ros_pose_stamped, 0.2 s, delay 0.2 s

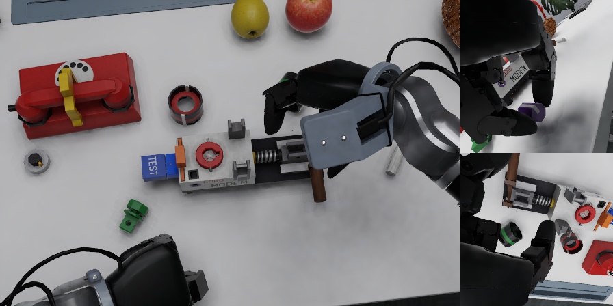R 283 -74 138, -42 27 -87, 70 70 -13, 76, tips -1 36 130, -3 125 125, -41 42 60. L 154 106 23, 36 -2 -93, 5 100 0, 18, tips 7 -71 118, 3 -103 124, -40 -49 61. Camera 54 30 776, 34 -3 -94, -8 -100 0
right_pose: {position: {x: 0.2826, y: -0.0738, z: 0.1381}, orientation: {x: -0.386, y: -0.885, z: -0.039, w: 0.257}}
right_gripper: {position: 0.0764}
right_thumb: {thumb_x: -0.0008, thumb_y: 0.0364, thumb_z: 0.1299}
right_index: {index_x: -0.0029, index_y: 0.1253, index_z: 0.1246}
right_middle: {middle_x: -0.0409, middle_y: 0.0418, middle_z: 0.0598}
left_pose: {position: {x: 0.1543, y: 0.1059, z: 0.0229}, orientation: {x: 0.023, y: 0.982, z: -0.007, w: 0.186}}
left_gripper: {position: 0.0176}
left_thumb: {thumb_x: 0.0067, thumb_y: -0.0709, thumb_z: 0.1178}
left_index: {index_x: 0.0025, index_y: -0.1028, index_z: 0.1240}
left_middle: {middle_x: -0.0396, middle_y: -0.0488, middle_z: 0.0606}

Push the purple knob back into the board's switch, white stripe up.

right_pose: {position: {x: 0.2844, y: -0.0762, z: 0.1391}, orientation: {x: -0.394, y: -0.879, z: -0.036, w: 0.265}}
right_gripper: {position: 0.0823}
right_thumb: {thumb_x: -0.0008, thumb_y: 0.0367, thumb_z: 0.1299}
right_index: {index_x: -0.0029, index_y: 0.1251, index_z: 0.1246}
left_pose: {position: {x: 0.1783, y: 0.0892, z: 0.0449}, orientation: {x: 0.005, y: 0.983, z: -0.005, w: 0.185}}
left_gripper: {position: 0.0001}
left_thumb: {thumb_x: 0.0067, thumb_y: -0.0708, thumb_z: 0.1178}
left_index: {index_x: 0.0025, index_y: -0.1029, index_z: 0.1241}
left_middle: {middle_x: -0.0396, middle_y: -0.0488, middle_z: 0.0605}
